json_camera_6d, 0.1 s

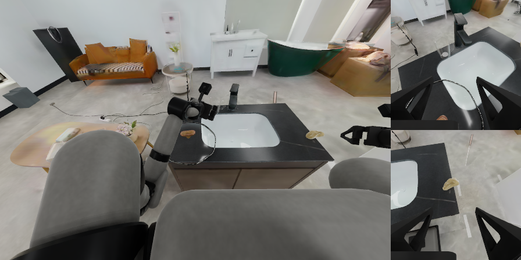R 638 27 489, 18 3 98, 98 12 -18, 89. L 61 -103 619, 50 -12 86, 81 39 -43, 89. Base. Camera 554, -5 -70 -72
{"right": {"position": [0.638, 0.027, 0.489], "rotation": [0.126, -0.992, 0.010, 0.976, 0.123, -0.181], "gripper": 0.089}, "left": {"position": [0.061, -0.103, 0.619], "rotation": [0.288, -0.911, -0.294, 0.814, 0.395, -0.427], "gripper": 0.089}, "base": [0.000, 0.000, 0.000]}

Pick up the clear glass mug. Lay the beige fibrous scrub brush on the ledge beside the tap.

{"right": {"position": [0.638, 0.027, 0.489], "rotation": [0.126, -0.992, 0.010, 0.976, 0.122, -0.181], "gripper": 0.089}, "left": {"position": [0.061, -0.103, 0.619], "rotation": [0.288, -0.912, -0.293, 0.815, 0.394, -0.425], "gripper": 0.089}, "base": [0.010, 0.002, -0.001]}
